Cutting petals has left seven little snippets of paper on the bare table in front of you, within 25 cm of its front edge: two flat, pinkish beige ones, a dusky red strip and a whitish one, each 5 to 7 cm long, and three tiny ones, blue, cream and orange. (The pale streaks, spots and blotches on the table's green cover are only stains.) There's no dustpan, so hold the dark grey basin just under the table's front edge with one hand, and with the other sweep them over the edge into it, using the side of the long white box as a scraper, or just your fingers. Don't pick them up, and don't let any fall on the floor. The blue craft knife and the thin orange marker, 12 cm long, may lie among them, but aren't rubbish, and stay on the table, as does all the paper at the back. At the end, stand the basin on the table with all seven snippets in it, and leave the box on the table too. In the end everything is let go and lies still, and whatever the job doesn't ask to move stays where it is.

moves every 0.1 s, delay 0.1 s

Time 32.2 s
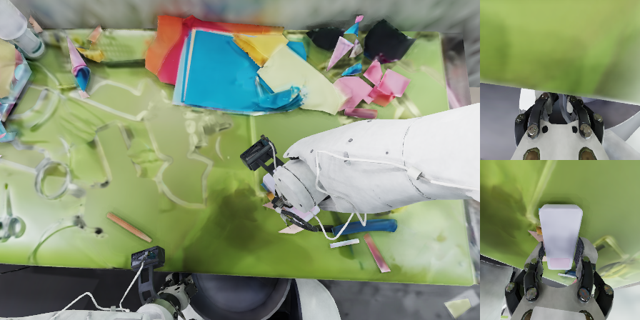C573 R522683282495600509575498566060e559550262 L462705236513591541592474528008e385609217

R480500485500486500490
R481500483500489500490
R482500482500493500490e497504501
R482500482499494501490e500506502
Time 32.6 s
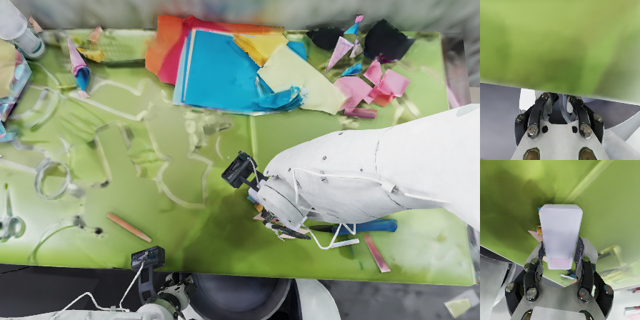C573 R515683277495599508563497578060e553550261 L462705236513591541592474528008e385609217

R482500481498495501490
R484500482500495500490
R483500480500494500490
R484500480499493501490e499507502
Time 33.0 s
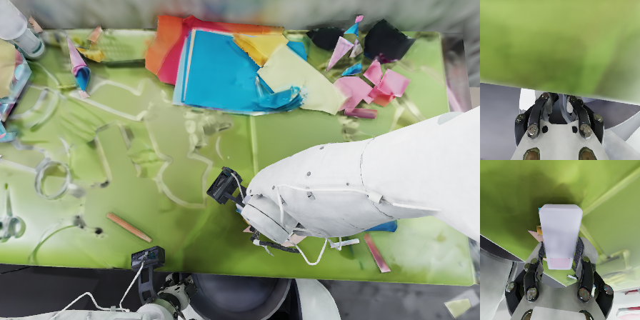C573 R508683271494600508557497582060e552551262 L462705236513591541592474528008e385609217

R484500481499493501490e502509503
R485501479499493500490
R485500479500491500490
R486500478500489500490
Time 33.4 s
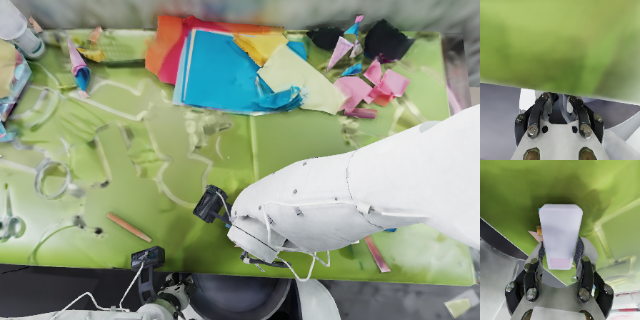C573 R502683263493600507549497587060e550553262 L462705236513591541592474528008e385609217

R487500479499489500490e499508502
R487500478499490501490e502511504
R487500477499491501490
R489500476499490500490
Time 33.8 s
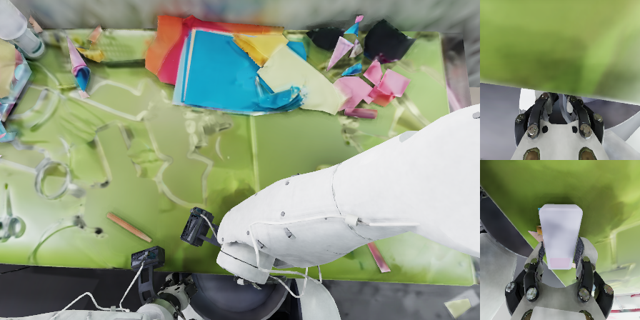C573 R498683256492600506536497593060e548556262 L462705236513590541592474528008e385609217

R490500476499490500490e496508501
R491500476499490500490e500511503
R491500475499490501490
R492500476499490501490
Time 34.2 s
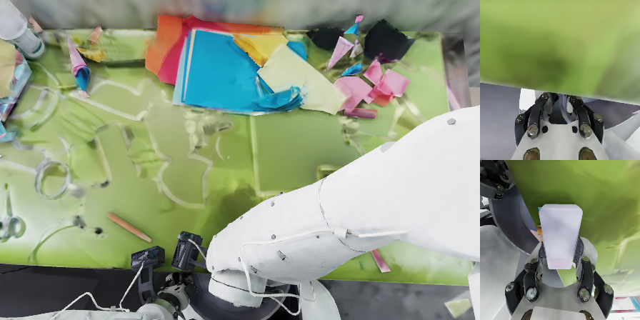C573 R494683248492600505523497597060e545558262 L462705236513590541592474528008e385609217

R493500477499491500490
R501486489499496500490e514500504
R508471501499500500490e530490505
R531477510500514501490
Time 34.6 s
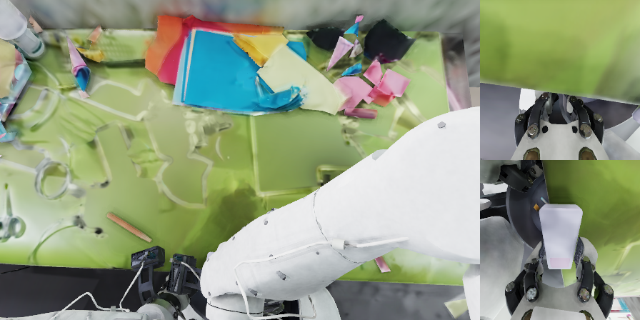C573 R493679242492600503514498599060e547558262 L462705236513590541592474528008e385609217

R551490511501523501490
R566499509499527500490
R566499509499527500490
R566499509499528500490
